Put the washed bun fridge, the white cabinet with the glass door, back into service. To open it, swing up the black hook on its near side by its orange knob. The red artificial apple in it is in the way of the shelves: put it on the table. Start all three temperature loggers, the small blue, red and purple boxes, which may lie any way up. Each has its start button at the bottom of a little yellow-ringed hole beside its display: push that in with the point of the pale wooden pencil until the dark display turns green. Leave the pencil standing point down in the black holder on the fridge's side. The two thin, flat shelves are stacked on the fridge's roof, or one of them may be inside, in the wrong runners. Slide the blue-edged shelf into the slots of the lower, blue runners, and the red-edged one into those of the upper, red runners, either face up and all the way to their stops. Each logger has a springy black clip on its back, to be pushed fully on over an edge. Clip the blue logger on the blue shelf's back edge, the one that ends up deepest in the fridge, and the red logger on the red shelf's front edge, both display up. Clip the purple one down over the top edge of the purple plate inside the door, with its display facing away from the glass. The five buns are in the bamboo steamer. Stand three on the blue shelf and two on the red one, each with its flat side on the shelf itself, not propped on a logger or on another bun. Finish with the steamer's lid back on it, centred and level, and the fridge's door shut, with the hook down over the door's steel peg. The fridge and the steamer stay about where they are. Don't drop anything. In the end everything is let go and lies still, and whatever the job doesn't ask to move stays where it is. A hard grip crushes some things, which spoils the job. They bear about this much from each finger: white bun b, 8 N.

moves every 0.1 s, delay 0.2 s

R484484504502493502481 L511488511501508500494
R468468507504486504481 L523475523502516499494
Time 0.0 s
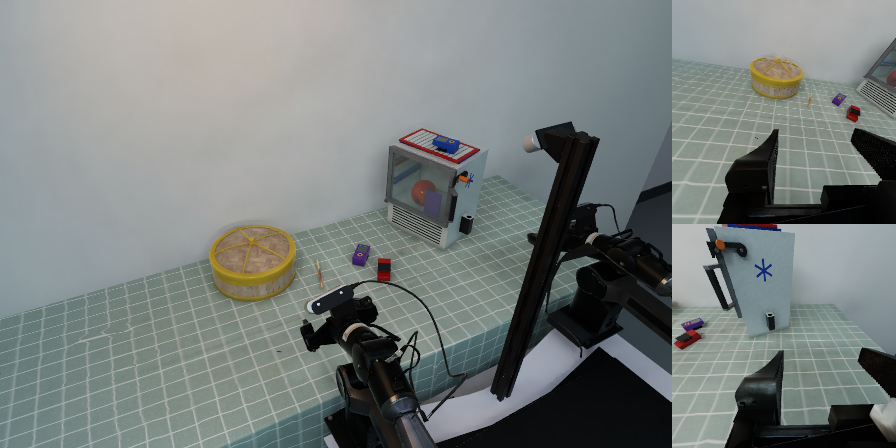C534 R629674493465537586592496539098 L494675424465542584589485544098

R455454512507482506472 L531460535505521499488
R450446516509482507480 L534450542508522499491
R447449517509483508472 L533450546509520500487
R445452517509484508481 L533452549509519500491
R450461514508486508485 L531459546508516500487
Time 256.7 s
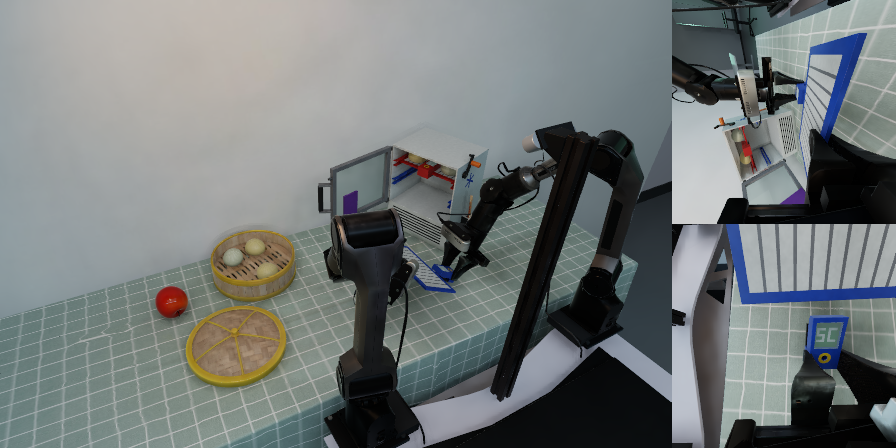C534 R569697478457587476452501588034 L540677465567548557457587477005

L501507498
L501506498
L501506498
L500506498
L499505499
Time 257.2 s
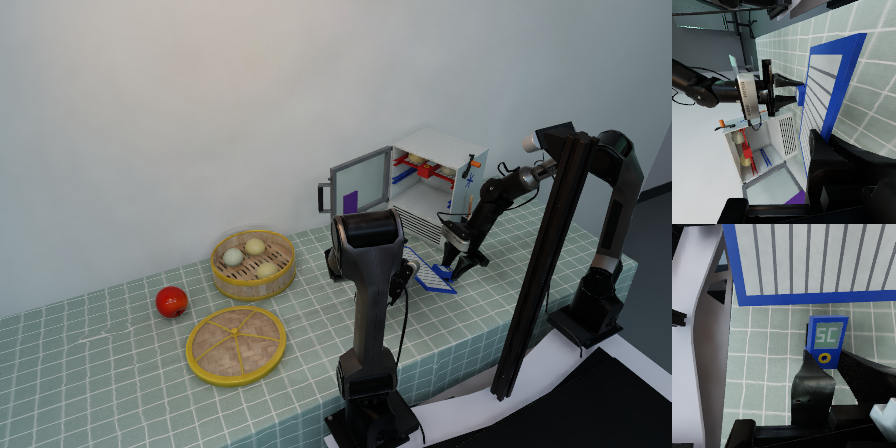C534 R569697478458587475452501588034 L541677464567548556456587477005

L499503500
hold
hold
hold
hold
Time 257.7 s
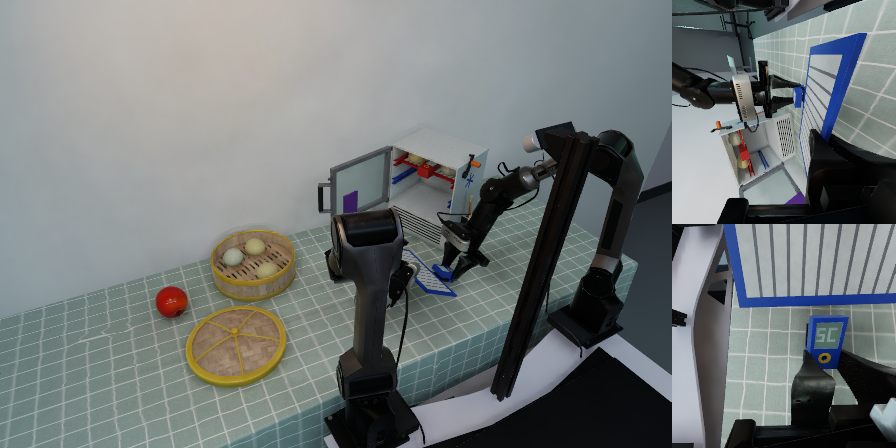C534 R569697478457587475452501588034 L541679464567550555456586476005

R498499499
R496497499501499501490
R494496498
R493495498
R492495497
R493495497
R494496496
R494496496
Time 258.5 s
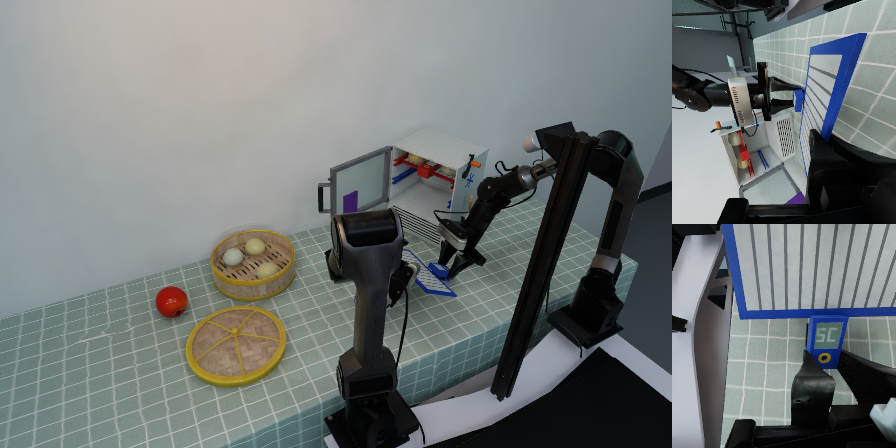C534 R565695477456586475452501588034 L541679464567550555455586476005

R492495495
R491493494
R489492494
R489492494
R486490493
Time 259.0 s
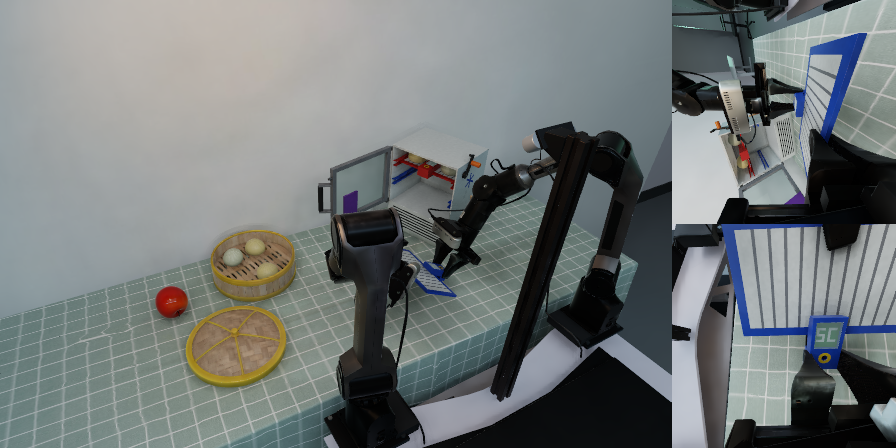C534 R562692475457587476452501588034 L541679464567550555455586476005

R485490492
R490493495
R494496497
R494496497
R494496497
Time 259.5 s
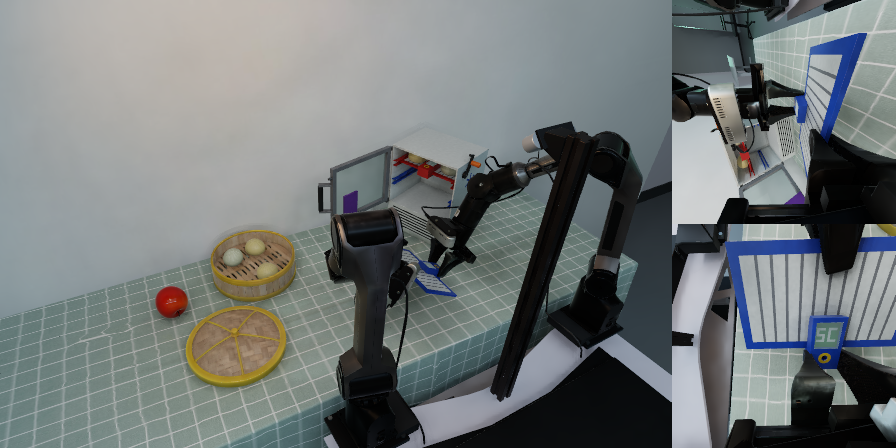C534 R559690473458588476452501588034 L541679464567550555456586476005

R496498498
R498499500
R499500501
hold
hold
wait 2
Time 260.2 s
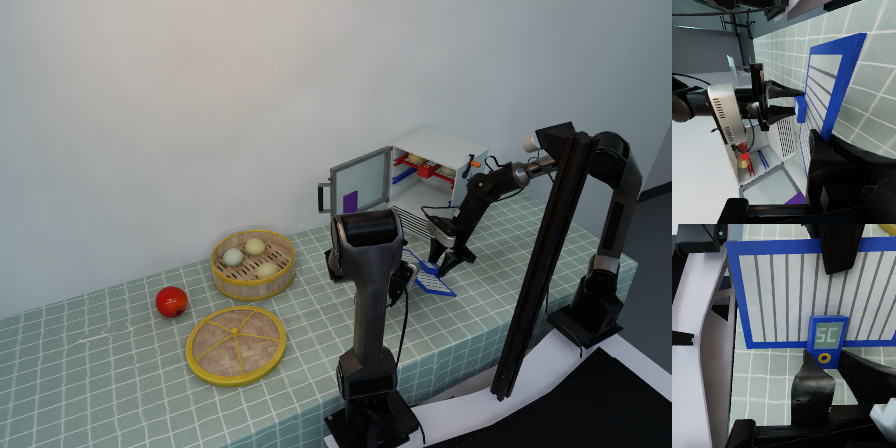C534 R559690473458588476452501588034 L541679464567550555456586476005

hold
hold
hold
R499499500500501501519
R499499500500501501519
